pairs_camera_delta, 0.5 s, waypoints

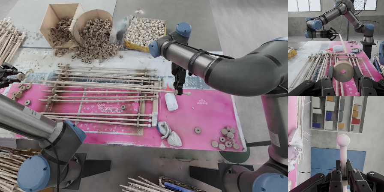R 173 -18 645, -8 90 -43, 8 -42 -90, 10. L -582 -88 619, 100 8 5, -5 90 -43, 34. Camera 748, -4 -43 -90

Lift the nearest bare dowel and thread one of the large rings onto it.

R: position x=+0 y=+0 z=+0 grip=-10 | L: position x=+24 y=+11 z=-9 rotation rx=+0.0 ry=-0.1 rz=+0.0 grip=-34
